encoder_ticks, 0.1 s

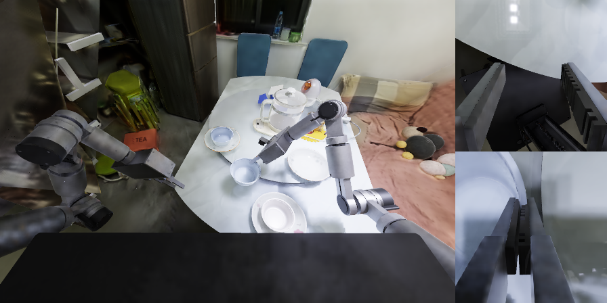R joints 148 -87 -103 -77 50 114 -18, 516 -102 119, 8 54 -84, 80 -53 -27, 2. L joints -122 -83 126 -137 -58 123 -69, 389 171 151, 1 -47 -88, -23 -86 45, 36. Torso joints 533. Base. Head 0 50. Camera 144 0 622, 64 0 -77, 0 -100 0
3727,1062,881,1172,2618,3342,1846,2,659,1098,3481,491,1386,3446,1263,36,533,0,0,2048,2048,2616

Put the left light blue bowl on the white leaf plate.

3713,1175,1000,1170,2592,3375,1828,0,659,1098,3481,491,1386,3446,1263,36,533,0,0,2048,2048,2615
